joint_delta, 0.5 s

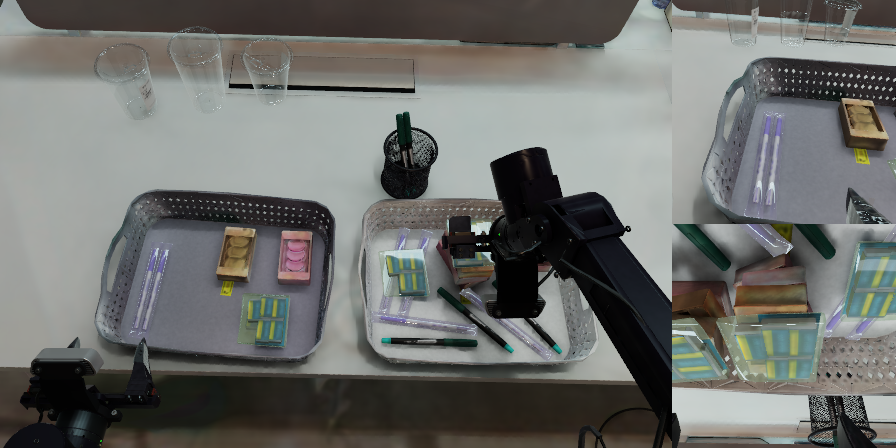R joints 15 97 85 -54 6 -169, 395 -212 155, 39 1 -92, -5 100 -1, 75. L joints 2 3 1 -11 2 -3, 240 304 120, 97 0 -24, 1 -100 6, 88. Camera 16 5 870, 49 0 -87, 3 -100 1

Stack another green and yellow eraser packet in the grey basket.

R499541509536499497501
